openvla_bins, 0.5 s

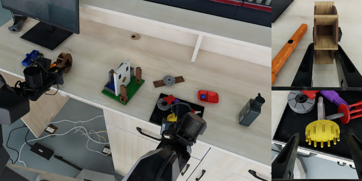R 146 114 759, 9 -28 95, 99 14 -6, 70. L -338 -102 919, 29 -62 72, 95 26 -16, 29. Camera 704, 2 -63 -78

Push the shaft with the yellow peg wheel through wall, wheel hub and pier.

129 126 136 128 128 128 167 128 128 128 128 128 128 40
